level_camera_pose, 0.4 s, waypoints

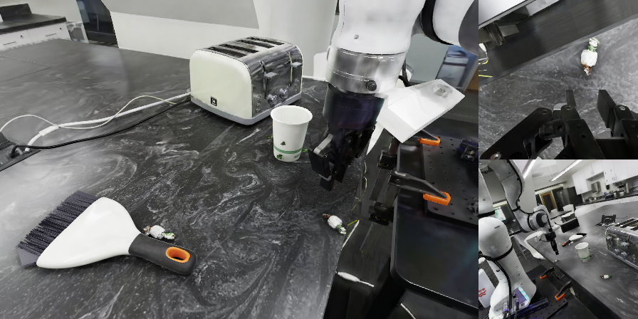R 158 302 357, 1 100 1, -79 1 -62, 30. Camera 385, 0 59 81, 100 0 0
R540575339501600501421501438030

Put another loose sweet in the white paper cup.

R542584331500600500420500440030
